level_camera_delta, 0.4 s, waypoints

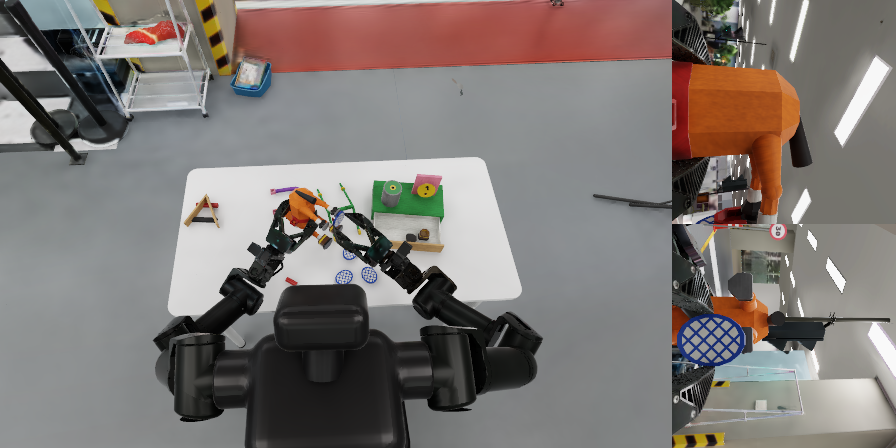R 15 1001 548, -77 -22 60, 61 0 79, 49. L -82 1015 618, 56 -40 73, 79 0 -61, 72. Camera 1280, 0 88 47, 100 0 0

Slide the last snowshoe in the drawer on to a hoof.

R500483500499500498457 L500500500500500500459
